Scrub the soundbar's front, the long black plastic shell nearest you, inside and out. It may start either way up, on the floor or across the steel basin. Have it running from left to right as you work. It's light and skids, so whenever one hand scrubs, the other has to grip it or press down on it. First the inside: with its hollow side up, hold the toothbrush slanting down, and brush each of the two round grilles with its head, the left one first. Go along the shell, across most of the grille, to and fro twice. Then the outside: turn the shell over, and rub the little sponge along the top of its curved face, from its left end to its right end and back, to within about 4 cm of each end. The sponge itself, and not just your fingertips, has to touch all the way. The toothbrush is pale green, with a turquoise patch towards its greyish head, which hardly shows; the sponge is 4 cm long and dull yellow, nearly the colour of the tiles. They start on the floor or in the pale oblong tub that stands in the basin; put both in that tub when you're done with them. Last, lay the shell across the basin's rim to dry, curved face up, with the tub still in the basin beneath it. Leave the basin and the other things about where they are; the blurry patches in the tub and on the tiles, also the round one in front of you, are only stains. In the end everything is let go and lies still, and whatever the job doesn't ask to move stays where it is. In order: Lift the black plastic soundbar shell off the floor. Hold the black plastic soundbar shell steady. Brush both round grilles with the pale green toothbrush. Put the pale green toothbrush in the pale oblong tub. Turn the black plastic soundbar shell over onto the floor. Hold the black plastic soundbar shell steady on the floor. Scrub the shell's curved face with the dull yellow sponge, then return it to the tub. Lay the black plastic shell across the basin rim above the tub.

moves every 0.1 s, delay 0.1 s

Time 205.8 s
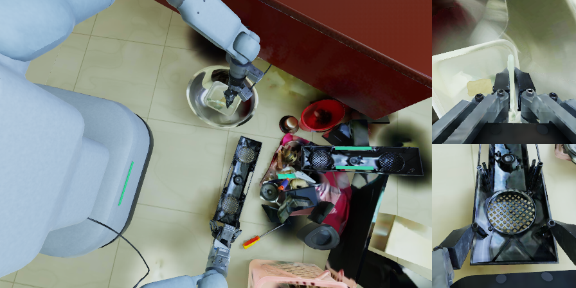C579 R517740222520571567595501470086e423644168 L517733334485593466440464428006e462603374

L500522501
L501518504502500501495
L499515502
L499507500500500500515
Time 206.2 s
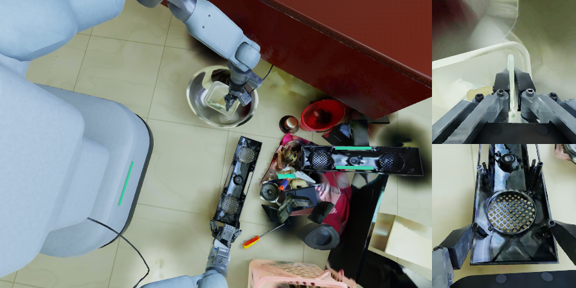C579 R517740222520571567595501470086e423644168 L517741334483593468441464428006e465607370

L499502500500500500515e506495500
L499500501500500500513e506493500
hold
hold
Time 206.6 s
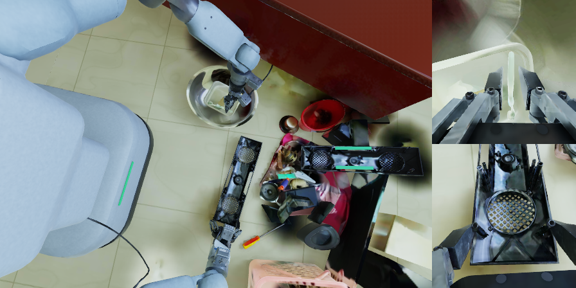C579 R517740222520571567595501470086e422644167 L517741335483593468441464428020e466607369

hold
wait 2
R497489501499499497490 L499491499
R494477502498498493490 L499482499
R488459503496495484490 L500466500
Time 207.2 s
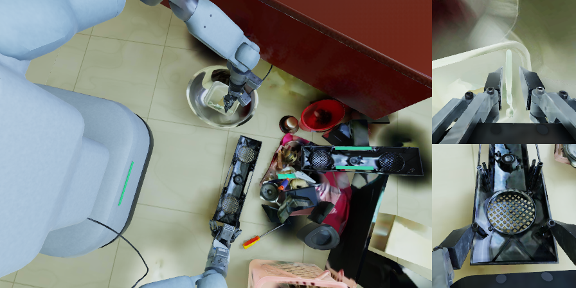C579 R516736222522571566596497471086e416643165 L516738335483593468441464428020e465603372

R484446506494492477490 L501455497
R483444509493490473490 L502445496
R486447511494490470490 L501441493498501500500
R487456508494490470490 L500440487495503500505
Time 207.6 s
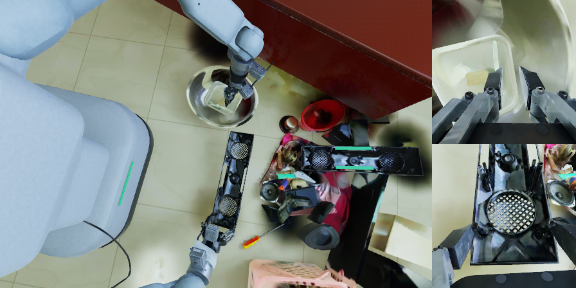C579 R511717223541566563590460484086e398640156 L516718334483593467441463428020e462592379

R487464507493490472490 L498442485494505500505
R489467506493490472490 L494446477490507500512
R489467506494490471490 L494447471486509500509
R488469505494491472490 L493452465483511500517
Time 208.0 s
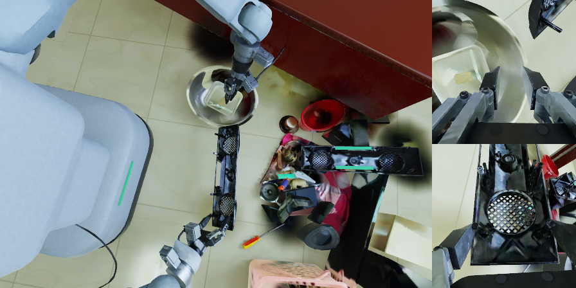C579 R508703224557552564566425501086e384634150 L514695326479587455435454439031e460579383

R487470505493491472490 L495455461481512499513
R488469504493491472490 L495457460479513499520
R488469504494491473490 L495458460479513499514
R489470503494491472490 L496459460480513499520
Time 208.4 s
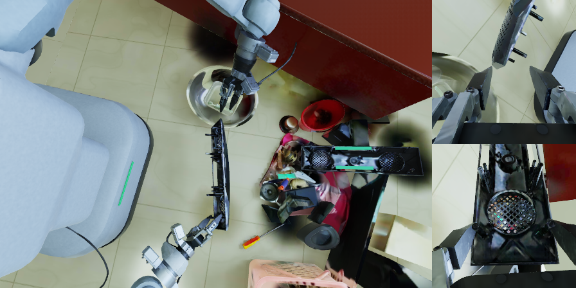C579 R504690226566532568529406517086e377629147 L511677309469571436426440469053e461578382

R489471503493491472490 L496459459479513499514
R489473503493491473490 L494461456479513500520
R489473503493491473490 L493463456479513500514
R489472502493491472490 L490469452478513500521
